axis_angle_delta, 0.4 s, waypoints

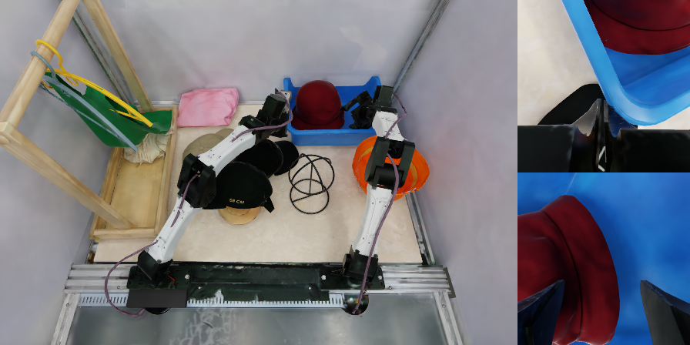R 620 -379 75, 71 16 -68, -50 -57 -65, 81. L 526 -112 115, 66 -43 -61, -41 -89 19, 0. Camera -166 -38 983, 50 2 -87, 1 -100 -2

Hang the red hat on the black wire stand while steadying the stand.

right position: 0.9 3.7 6.6; rotation: 0.96 -0.24 -0.11 20.7; gripper: 7.6
left position: 0.1 -0.3 0.3; rotation: -0.68 -0.26 -0.69 1.4
